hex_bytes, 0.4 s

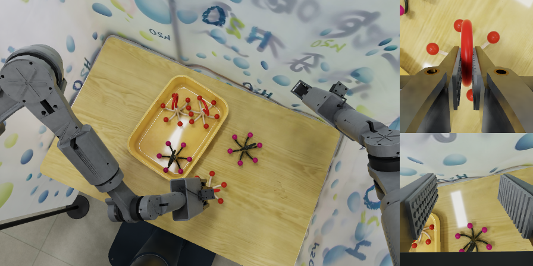R 271 616 191, 9 88 46, 81 20 -55, 53. L 24 805 -50, 37 93 3, 10 -1 -99, 8. Camera 969, 0 99 16, 100 0 0

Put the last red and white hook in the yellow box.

80080080080080080051C86B7FA6F0806801803FE1
